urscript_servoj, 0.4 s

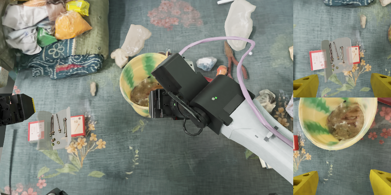R joints 47 86 81 -60 3 40, 251 -11 214, 33 27 -90, 13 -96 -24, 62. L joints 39 76 71 -74 25 28, 238 364 207, 41 -22 -89, 9 -96 28, 61. Camera 1 7 875, 37 6 -93, 3 -100 -5
servoj([0.8124, 1.5075, 1.4165, -1.0400, 0.0569, 0.7064]) # right
rq_move(88) # right
servoj([0.6858, 1.3327, 1.2474, -1.2870, 0.4437, 0.4837]) # left
rq_move(91) # left

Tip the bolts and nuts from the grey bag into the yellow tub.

servoj([0.9890, 1.7687, 1.5090, -0.8074, 0.0613, 0.9258]) # right
rq_move(122) # right
servoj([0.8312, 1.4460, 1.1490, -1.2477, 0.5708, 0.6430]) # left
rq_move(125) # left
